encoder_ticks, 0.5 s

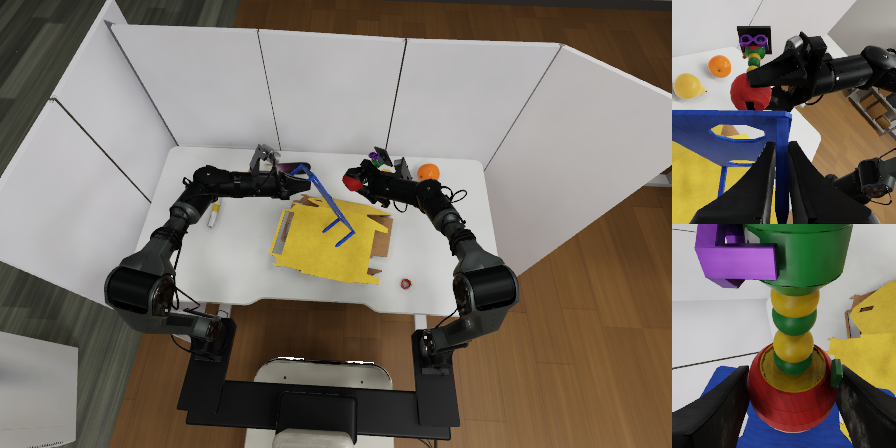R joints 13 89 -64 72 39 -5, 381 -68 286, 47 75 -46, -20 -42 -88, 58. L joints -9 82 -65 -74 59 58, 312 57 361, 27 -90 -34, -70 -43 57, 8. Camera -153 -38 1067, 46 2 -89, 5 -100 1
2197,3065,1324,2862,2486,1995,58,1946,2985,1313,1212,2720,2703,8

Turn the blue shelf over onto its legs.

2254,3054,1361,2895,2426,1981,47,1945,2982,1314,1210,2720,2702,0
